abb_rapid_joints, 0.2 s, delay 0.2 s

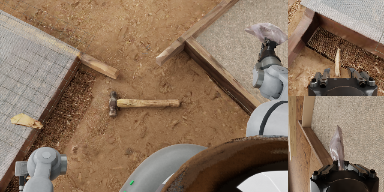R joints -105 64 56 87 158 28 -7, 123 -738 150, 33 -76 -56, -21 52 -83, 11. L joints 20 -68 50 -64 -122 -10 -63, 486 156 40, 26 23 -94, 66 -75 0, 43. Camera 118 15 1247, 20 -26 -95, -79 -61 0
T_ROB_R: MoveAbsJ [-105.1,64.3,56.0,86.5,158.4,27.8,-7.0], vmax, fine, tool0;
T_ROB_R: g_MoveTo 11.3;
T_ROB_L: MoveAbsJ [20.2,-68.4,50.1,-64.3,-121.9,-10.3,-63.1], vmax, fine, tool0;
T_ROB_L: g_MoveTo 42.8;

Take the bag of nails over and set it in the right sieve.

T_ROB_R: MoveAbsJ [-94.3,66.7,59.0,66.8,151.2,16.6,-6.7], vmax, fine, tool0;
T_ROB_R: g_MoveTo 0.0;
T_ROB_L: g_MoveTo 42.2;
